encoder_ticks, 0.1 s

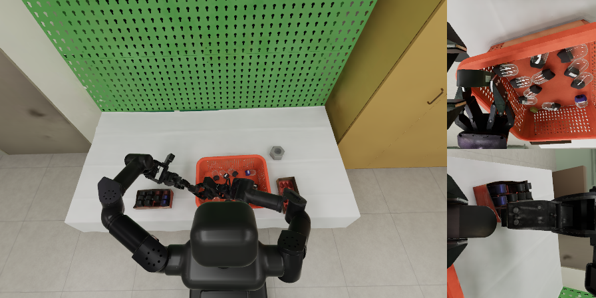R joints -49 -25 81 -101 -51 24 2, 396 172 167, 22 86 -46, 97 -25 -1, 36. L joints -91 56 -109 -76 114 72 -29, 404 229 203, -17 -72 -67, -15 -65 74, 53. Camera -89 -21 1403, 53 3 -85, 1 -100 -2
1492,1759,2973,899,1463,2319,2070,36,1012,2687,808,1182,3345,2867,1721,53

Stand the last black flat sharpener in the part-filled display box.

1494,1762,2976,904,1471,2307,2075,0,1017,2683,806,1175,3354,2857,1733,55
